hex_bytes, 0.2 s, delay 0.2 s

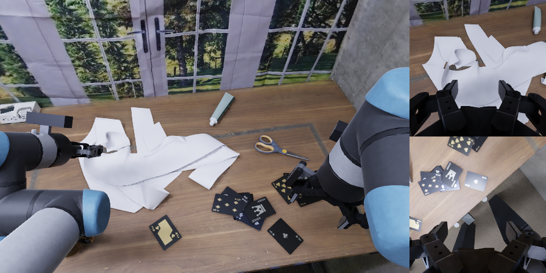R 215 471 199, -2 100 -2, 82 1 -57, 85. L -315 555 408, 16 77 61, 98 -5 -19, 60. Camera 775, 0 78 63, 100 0 0

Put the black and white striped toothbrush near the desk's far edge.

8008008008008008000046AD7B471881A8227C44A0
